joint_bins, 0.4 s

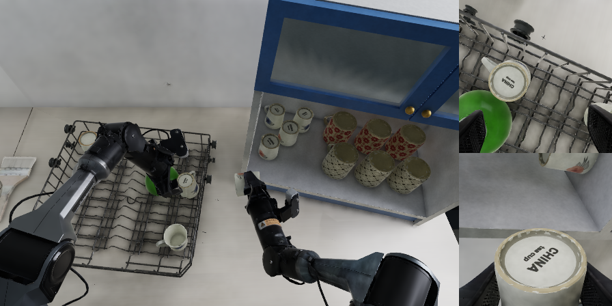R joints 51 96 -29 50 -52 60, 340 -109 169, 94 17 -28, -25 -19 -95, 59. L joints -18 111 -90 -22 68 60, 365 94 171, 4 -36 -93, -95 -29 7, 82. Camera 11 -2 871, 52 -7 -85, -6 -100 4

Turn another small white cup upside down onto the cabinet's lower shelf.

114 132 131 133 119 72 104 121 144 120 140 123 119 211
